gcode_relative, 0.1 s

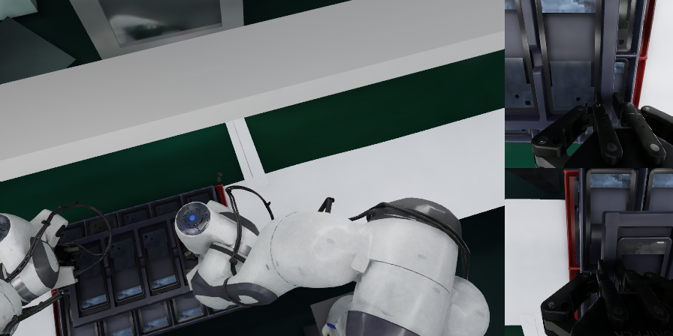R 272 12 87, -3 -3 -100, 0 100 -3, 20. L 364 389 85, -2 -1 -100, 0 100 -1, 20. Camera 53 -33 1213, 35 -11 -93, -29 -96 0

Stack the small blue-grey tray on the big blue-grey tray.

T1 G91 G1 X-1.3 Y0.0 Z-5.0 A0.1 B0.1 C0.0 S0.1
T2 G91 G1 X-0.8 Y-0.1 Z-5.3 A0.0 B0.0 C0.0 S0.0
